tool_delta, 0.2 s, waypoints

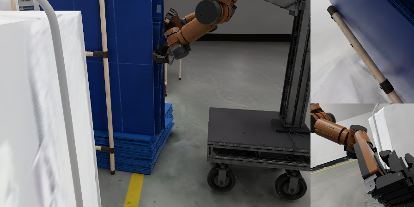R 38 199 1879, -24 8 -97, 48 -85 -19, 141, tips -88 -47 166, -174 -199 126, -151 -223 122, -37 -91 43, -18 -109 36. L -15 324 1756, -97 0 24, 23 -11 97, 0, tips -103 88 133, -84 93 129, -43 76 100, -37 91 43, -18 109 35. Base. Camera 1162, 0 34 94, 100 0 0

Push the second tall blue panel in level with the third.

R500500500500500500499t499499500i499499499m500500499r500500499 L500500503t501500500i499501499m500500499r500500500l500500500 B500500500
